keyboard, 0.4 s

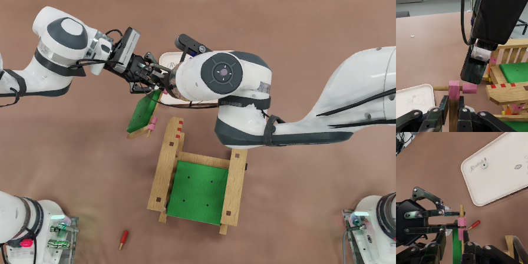R -102 747 408, -38 84 38, 83 50 -26, 25. L -118 797 440, 80 55 -24, -29 1 -96, 14. Camera 1034, -2 94 35, 100 2 0

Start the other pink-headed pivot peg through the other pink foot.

R> d3 r6 s3 x1 L> x14
